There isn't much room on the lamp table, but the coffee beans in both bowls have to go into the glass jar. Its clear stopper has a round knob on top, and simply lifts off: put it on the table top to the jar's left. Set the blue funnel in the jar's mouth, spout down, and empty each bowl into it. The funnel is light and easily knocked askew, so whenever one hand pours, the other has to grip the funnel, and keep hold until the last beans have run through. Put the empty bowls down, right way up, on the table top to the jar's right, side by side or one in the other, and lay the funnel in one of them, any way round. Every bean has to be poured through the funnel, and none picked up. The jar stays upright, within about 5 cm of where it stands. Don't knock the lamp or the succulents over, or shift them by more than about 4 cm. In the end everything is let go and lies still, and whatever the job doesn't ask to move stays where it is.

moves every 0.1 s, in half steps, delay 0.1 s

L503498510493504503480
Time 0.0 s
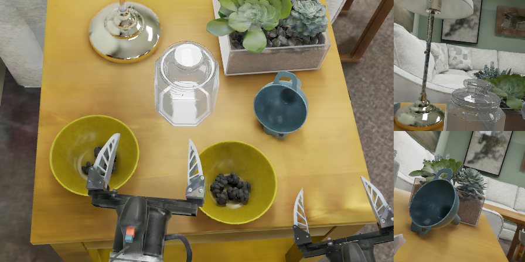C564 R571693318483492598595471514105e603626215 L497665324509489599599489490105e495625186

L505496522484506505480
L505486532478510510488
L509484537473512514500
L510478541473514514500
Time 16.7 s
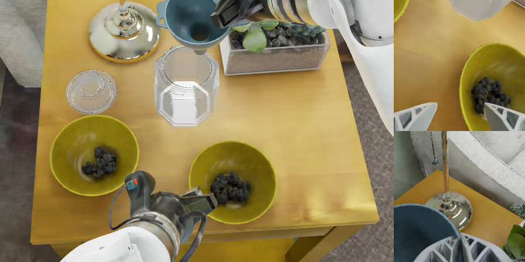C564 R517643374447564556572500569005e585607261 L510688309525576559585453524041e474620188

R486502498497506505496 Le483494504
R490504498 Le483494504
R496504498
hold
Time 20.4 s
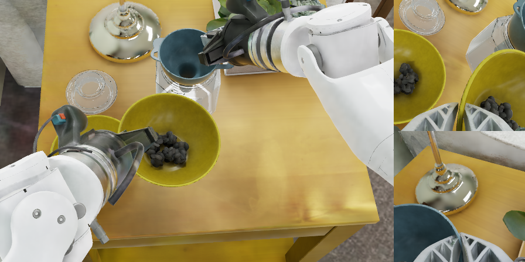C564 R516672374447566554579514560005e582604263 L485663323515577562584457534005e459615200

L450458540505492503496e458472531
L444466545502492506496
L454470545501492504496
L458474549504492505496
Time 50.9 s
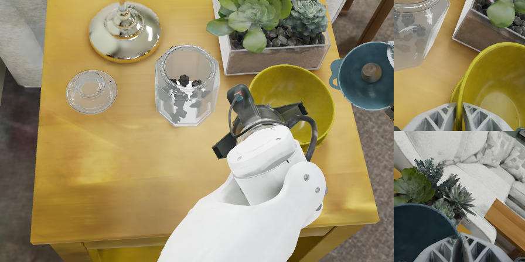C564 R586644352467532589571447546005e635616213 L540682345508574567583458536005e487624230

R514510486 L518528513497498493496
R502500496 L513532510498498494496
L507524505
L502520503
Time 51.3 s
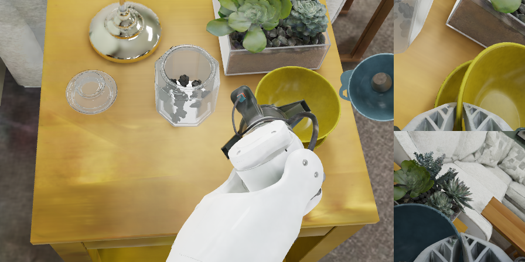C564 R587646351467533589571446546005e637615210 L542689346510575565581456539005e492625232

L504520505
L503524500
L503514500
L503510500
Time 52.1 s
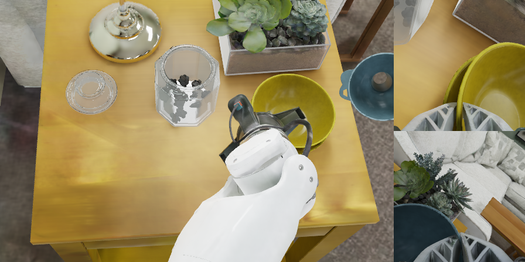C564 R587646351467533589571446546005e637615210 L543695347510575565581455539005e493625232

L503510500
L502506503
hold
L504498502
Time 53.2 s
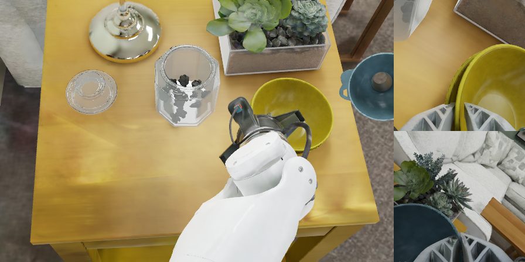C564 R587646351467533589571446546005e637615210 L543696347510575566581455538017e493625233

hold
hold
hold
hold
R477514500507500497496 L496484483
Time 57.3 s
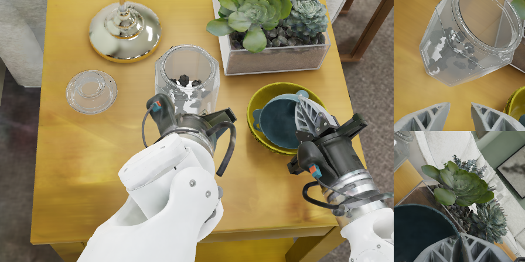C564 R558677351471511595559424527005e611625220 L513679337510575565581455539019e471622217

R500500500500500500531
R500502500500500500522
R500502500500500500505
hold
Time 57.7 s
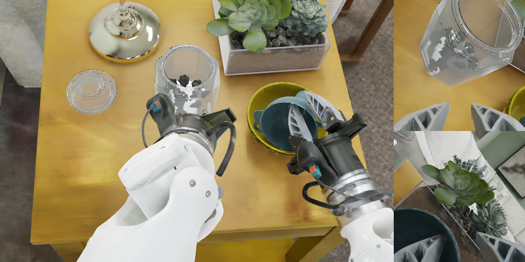C564 R558677351471511595559424527034e611625220 L513679337510575565581455539019e471622217

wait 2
R505496481
R510496461
R520500445
R525504439
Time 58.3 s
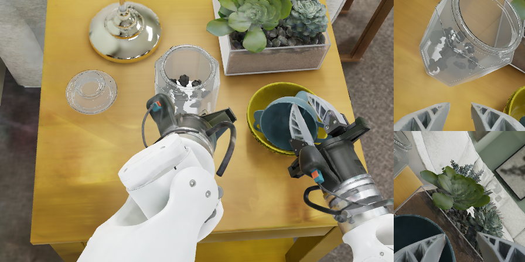C564 R559675346470510595560425527034e614625215 L513679337510575565581455539019e471622217

R524486440
R523470443
R519464454
R518468462
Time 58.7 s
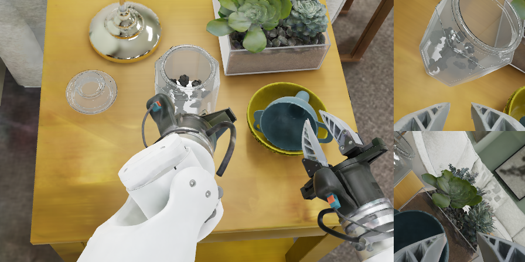C564 R562668336470510595560424527034e620623206 L513679337510575565581455539019e471622217

R512484477
R510500490
R507508497
R507506499
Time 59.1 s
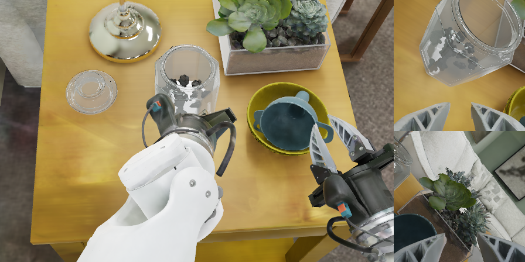C564 R562665333470510595560424527034e623621203 L513679337510575565581455539019e471622217

R507504499
R507504499
R506504498
hold
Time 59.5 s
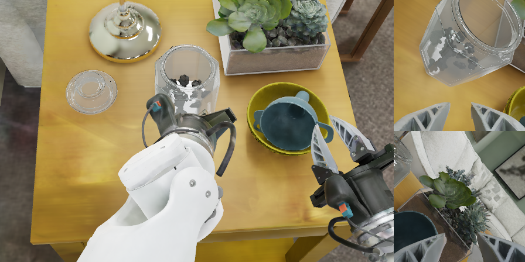C564 R563666333470511595559424527034e623621202 L513679337510575565581455539019e471622217

hold
hold
hold
hold
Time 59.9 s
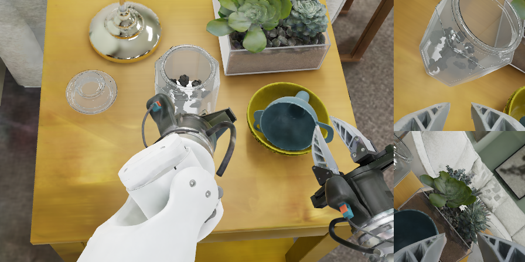C564 R563666333470511595559424527034e623621202 L513679337510575565581455539019e471622217

hold
hold
hold
hold
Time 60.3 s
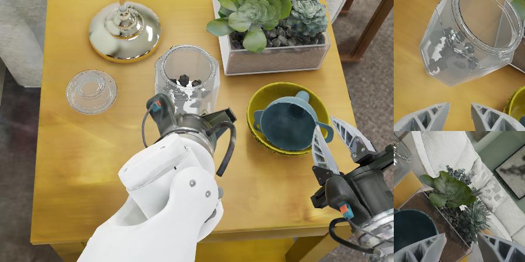C564 R563666333470511595559424527034e623621202 L513679337510575565581455539019e471622217

hold
hold
hold
hold
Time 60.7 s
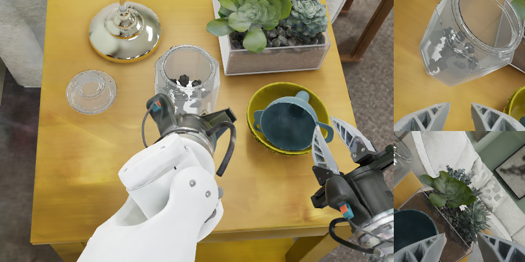C564 R563666333470511595559424527034e623621202 L513679337510575565581455539019e471622217

done
